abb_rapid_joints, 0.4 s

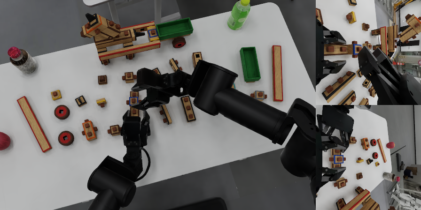R joints -54 -20 72 -67 -34 23 35, 541 43 116, 17 72 -67, 97 -22 0, 50. L joints -13 23 -48 -87 38 16 29, 506 55 35, 84 -21 -50, -24 -97 0, 49. Camera 239 46 1045, 27 -7 -96, -25 -97 0
T_ROB_R: MoveAbsJ [-54.5,-20.5,72.5,-66.5,-33.9,22.7,34.9], vmax, fine, tool0;
T_ROB_R: g_MoveTo 49.6;
T_ROB_L: MoveAbsJ [-12.5,22.7,-47.7,-87.2,38.3,15.5,29.2], vmax, fine, tool0;
T_ROB_L: g_MoveTo 49.1;

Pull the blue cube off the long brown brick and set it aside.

T_ROB_R: MoveAbsJ [-54.1,-20.9,73.1,-66.3,-33.4,23.7,34.4], vmax, fine, tool0;
T_ROB_L: MoveAbsJ [-10.5,26.5,-46.7,-95.5,40.2,18.6,32.2], vmax, fine, tool0;
T_ROB_L: g_MoveTo 49.6;
